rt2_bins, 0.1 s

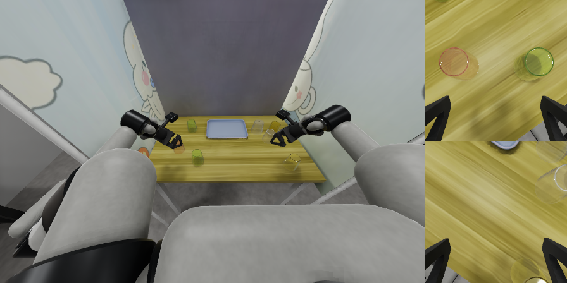R 510 -261 186, 44 29 -85, 57 -82 1, 89. L 509 258 184, 43 -30 -85, -57 -82 0, 89. Base. Camera 67 57 626, 70 1 -72, -1 -100 -2

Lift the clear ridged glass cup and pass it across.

0 128 128 128 128 128 128 2 128 128 128 128 128 128 2 132 128 128
